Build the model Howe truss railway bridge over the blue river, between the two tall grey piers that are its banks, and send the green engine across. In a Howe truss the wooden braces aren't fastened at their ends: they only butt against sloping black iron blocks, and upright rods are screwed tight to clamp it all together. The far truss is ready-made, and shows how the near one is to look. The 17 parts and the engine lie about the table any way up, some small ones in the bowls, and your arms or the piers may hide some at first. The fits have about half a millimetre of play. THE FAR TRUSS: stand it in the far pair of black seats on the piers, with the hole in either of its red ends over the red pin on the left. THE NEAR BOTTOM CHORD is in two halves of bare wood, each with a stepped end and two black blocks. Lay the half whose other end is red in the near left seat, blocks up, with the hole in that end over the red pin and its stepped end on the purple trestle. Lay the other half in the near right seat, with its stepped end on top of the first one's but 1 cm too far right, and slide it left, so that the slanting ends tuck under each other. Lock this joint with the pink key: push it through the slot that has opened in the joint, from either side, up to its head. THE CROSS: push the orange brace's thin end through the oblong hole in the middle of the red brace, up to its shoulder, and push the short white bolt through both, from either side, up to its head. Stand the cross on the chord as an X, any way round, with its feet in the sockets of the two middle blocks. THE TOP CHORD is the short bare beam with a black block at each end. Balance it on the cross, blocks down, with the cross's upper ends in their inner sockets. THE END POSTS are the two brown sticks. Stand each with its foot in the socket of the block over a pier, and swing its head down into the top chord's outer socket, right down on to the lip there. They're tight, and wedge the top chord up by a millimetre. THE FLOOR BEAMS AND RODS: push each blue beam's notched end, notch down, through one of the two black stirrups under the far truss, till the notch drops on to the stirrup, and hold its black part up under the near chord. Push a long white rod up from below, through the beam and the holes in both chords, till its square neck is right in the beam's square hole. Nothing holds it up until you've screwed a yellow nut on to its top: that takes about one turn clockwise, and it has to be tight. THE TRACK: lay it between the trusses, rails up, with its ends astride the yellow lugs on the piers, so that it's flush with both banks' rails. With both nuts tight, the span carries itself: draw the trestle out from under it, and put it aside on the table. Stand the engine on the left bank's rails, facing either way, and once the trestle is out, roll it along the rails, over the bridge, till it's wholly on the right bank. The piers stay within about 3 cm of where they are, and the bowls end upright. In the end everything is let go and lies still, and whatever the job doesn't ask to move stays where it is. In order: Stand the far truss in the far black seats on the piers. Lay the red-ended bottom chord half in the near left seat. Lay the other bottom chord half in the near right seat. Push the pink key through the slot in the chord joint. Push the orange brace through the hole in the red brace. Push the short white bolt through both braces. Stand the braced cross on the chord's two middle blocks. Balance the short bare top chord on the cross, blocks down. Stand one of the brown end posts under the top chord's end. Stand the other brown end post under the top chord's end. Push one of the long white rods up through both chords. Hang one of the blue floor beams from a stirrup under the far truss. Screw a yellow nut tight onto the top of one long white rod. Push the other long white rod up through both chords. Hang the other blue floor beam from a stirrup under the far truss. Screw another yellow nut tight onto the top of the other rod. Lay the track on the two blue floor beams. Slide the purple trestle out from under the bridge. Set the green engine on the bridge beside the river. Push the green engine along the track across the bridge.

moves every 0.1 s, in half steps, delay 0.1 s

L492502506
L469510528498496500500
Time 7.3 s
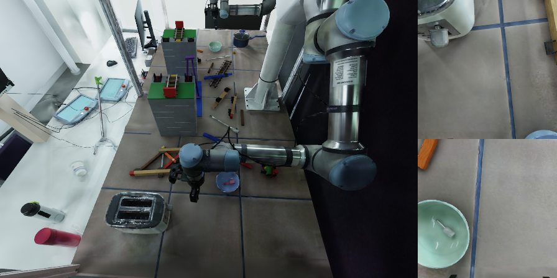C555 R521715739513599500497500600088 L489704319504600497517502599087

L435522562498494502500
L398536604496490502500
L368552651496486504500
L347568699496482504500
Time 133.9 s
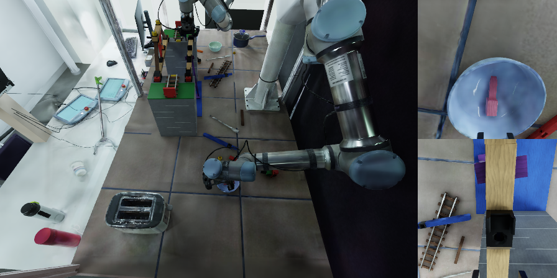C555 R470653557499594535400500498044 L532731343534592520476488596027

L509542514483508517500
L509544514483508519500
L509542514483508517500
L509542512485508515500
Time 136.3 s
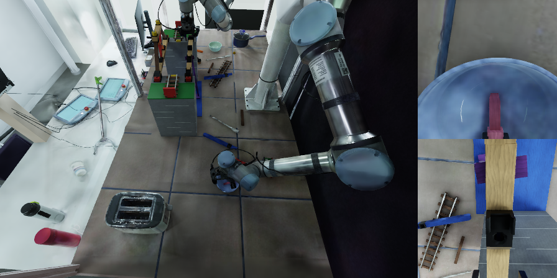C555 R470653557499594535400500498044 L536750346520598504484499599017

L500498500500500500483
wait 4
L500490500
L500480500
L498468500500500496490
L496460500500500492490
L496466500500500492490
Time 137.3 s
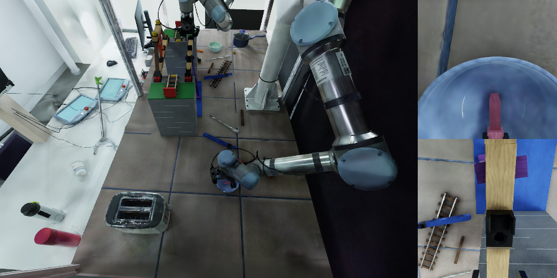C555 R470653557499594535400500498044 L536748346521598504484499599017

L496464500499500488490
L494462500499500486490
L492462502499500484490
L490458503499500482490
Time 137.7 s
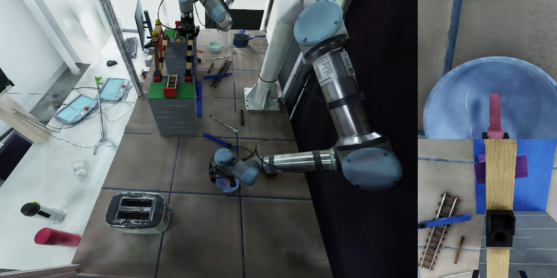C555 R470653557499594535400500498044 L535743346526596504484500599017

L490456505499500482490
L490462505499500484490
L492466504499500486490
L492470502499500488490
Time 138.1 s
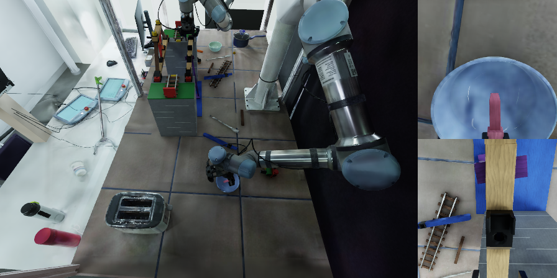C555 R470653557499594535400500498044 L534738346532595503484502599017

L494478502500500492490
L494484502
L496492502
L496496502
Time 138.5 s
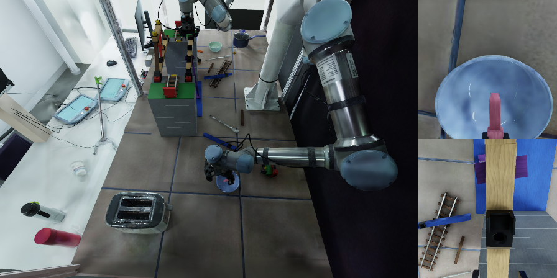C555 R470653557499594535400500498044 L534735346536593503484503599017

L498498502
hold
hold
hold
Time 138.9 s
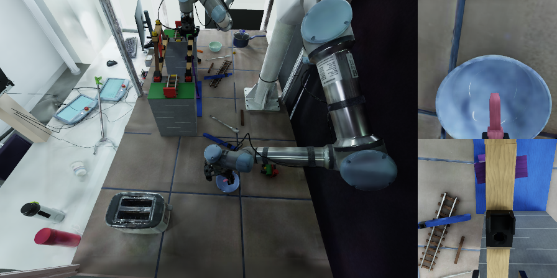C555 R470653557499594535400499498044 L534735346536593503484503599017

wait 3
R496500500496496502500
R488502501490488505500
R476500499478472509500
R466496500467454516500
R462482500455436524500
R466460500448418533500
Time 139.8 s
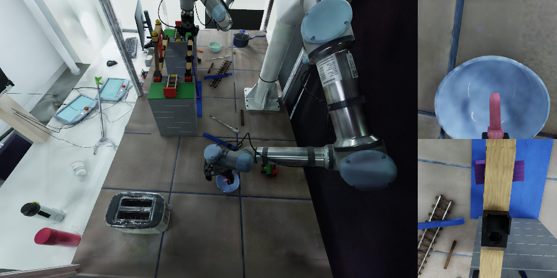C555 R466653557491596525401494486044 L534735346536593503484503599017

R482434503444402543500
R508404508445390551500
R543374512449382561500
R577350518456380569500
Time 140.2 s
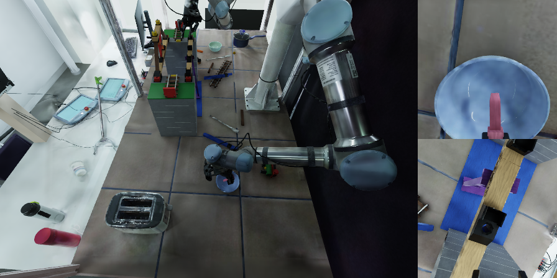C555 R464645557469595493418470452044 L534735346536593503484503599017

R609336524462382572500
R634334529470390574500
R644344530476404569500
R638366530483420561500
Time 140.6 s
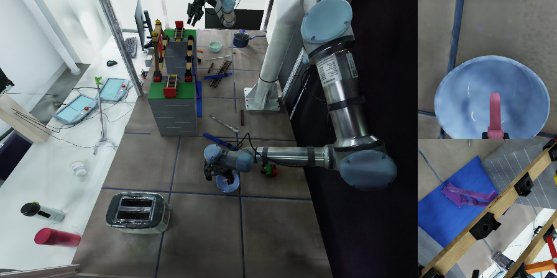C555 R476625559454579460461442429044 L534735346536593503484503599017

R611400524489442547500
R577434518494462532500
R547462511495478518500
R524482507499488510500
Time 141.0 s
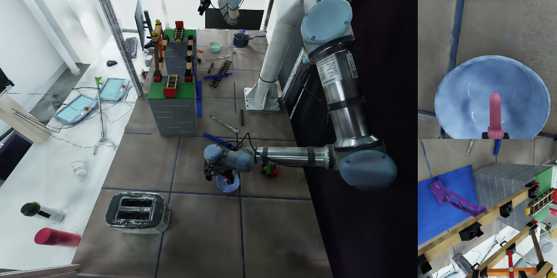C555 R489614562452568445490433426044 L534735346536593503484503599017

R512492503498494504500
R506496502
hold
hold
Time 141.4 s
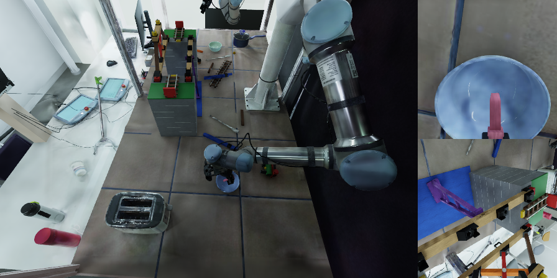C555 R490613562452567444493433426044 L534735346536593503484503599017

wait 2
R498502498
R494502494500498502500
R487502489500496506500
R479504483499490510500
R471506476497486516500
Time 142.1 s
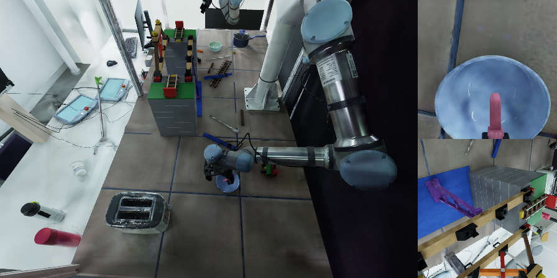C555 R490612562452566443494433426044 L534735346536593503484503599017

R464508470497482520500
R458510466495478524500
R454512464494474528500
R452514463494472530500
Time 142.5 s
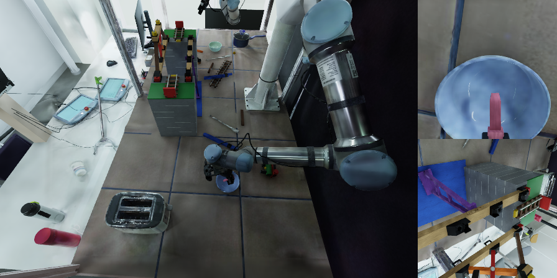C555 R485613558451561438507431428044 L534735346536593503484503599017

R452518465492470534500
R452522467492468538500
R454526470490466541500
R457530476490466545500
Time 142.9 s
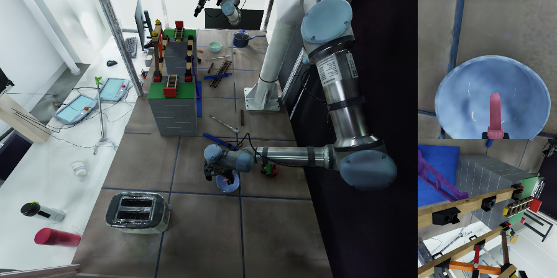C555 R479615554451551429526431432044 L534735346536593503484503599017

R463536482489464547500
R469540490489464547500
R476544499487464549500
R482548507487466549500
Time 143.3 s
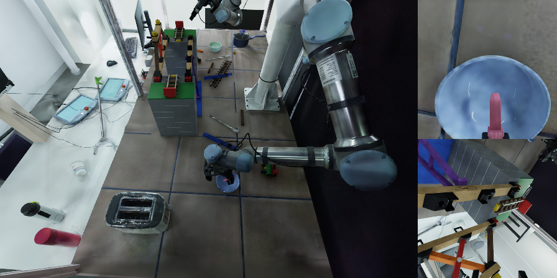C555 R475619552454538420549436441044 L534735346536593503484503599017

R491550517487468549500
R499554526485468549500
R508556534485470549500
R514556541485472547500
